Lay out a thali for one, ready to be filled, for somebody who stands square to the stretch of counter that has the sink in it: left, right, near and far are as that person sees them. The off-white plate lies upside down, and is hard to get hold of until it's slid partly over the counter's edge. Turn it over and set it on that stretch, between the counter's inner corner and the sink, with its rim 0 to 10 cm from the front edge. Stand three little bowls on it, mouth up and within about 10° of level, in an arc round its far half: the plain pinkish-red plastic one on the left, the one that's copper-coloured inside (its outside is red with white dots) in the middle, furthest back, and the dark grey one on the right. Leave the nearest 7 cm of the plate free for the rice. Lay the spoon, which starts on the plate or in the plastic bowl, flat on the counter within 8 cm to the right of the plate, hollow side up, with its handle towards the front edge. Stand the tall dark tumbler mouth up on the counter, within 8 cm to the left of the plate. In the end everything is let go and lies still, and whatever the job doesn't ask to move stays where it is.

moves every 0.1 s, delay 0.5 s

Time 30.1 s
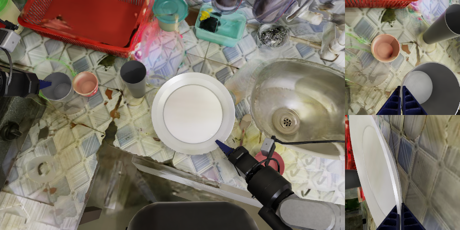C574 R542702287451551571536586463004e627622222 L429661316539583540590475464004e386624233

R500498501
R500498501
R500498501
R500498501
R500498501
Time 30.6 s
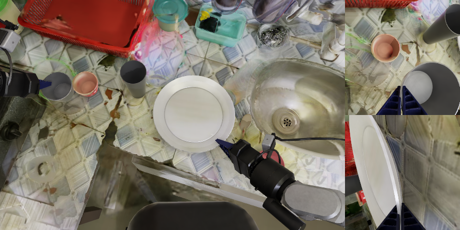C574 R543703288450555567532584456004e627619223 L429661316539583540590475464004e386624233

R500498501
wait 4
R500505500
R500511500
R501521501
R502527500
R502523499
R501517499
R500509499
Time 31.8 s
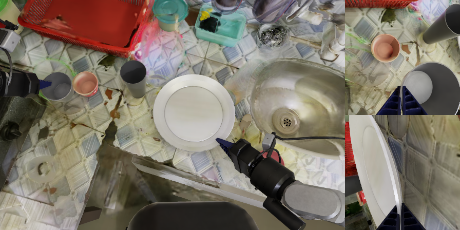C574 R543704289450554568533584457004e627621223 L429661316539583540590475464004e386624233

R501505498
R501504499499500500516
R501504499499500500516
R500503498499500500512
R499502498
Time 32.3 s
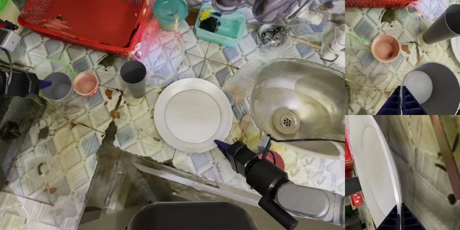C574 R543712290450554568532584457004e627627225 L429661316539583540590475464004e386624233

R499502498
R499502499
R499502499
R499502498
R499502498
